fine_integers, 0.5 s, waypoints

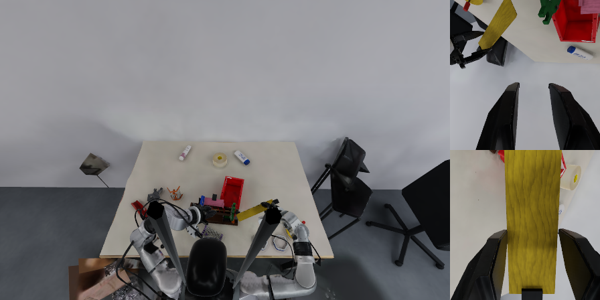R 325 -222 225, 60 42 -68, 54 42 73, 39. L 255 18 322, 50 -60 -62, 57 77 -29, 26. Camera -49 -47 1061, 65 3 -76, 6 -100 1
32512,-22185,22509,11476,23039,9798,3927,25469,1806,32154,5783,22574,-6605,2571

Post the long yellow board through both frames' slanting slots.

30707,-23356,25195,6598,23454,8197,0,25443,1791,32152,5717,22564,-6548,2628
